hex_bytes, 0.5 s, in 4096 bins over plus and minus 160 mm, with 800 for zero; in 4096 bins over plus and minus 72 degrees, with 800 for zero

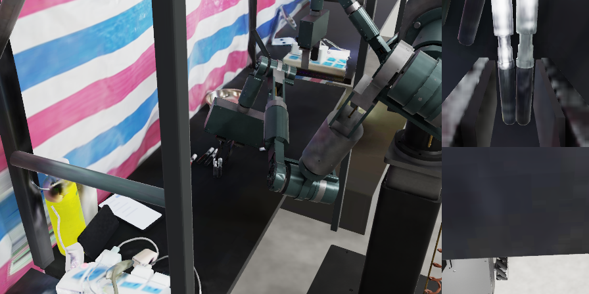R 298 678 1595, -2 100 -1, 48 2 88, 80. L 9 774 1164, -33 94 2, 94 33 -3, 17. Camera 816, 0 54 84, 100 -1 0

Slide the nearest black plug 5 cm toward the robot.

80080080080080080000081080E824800800800D00
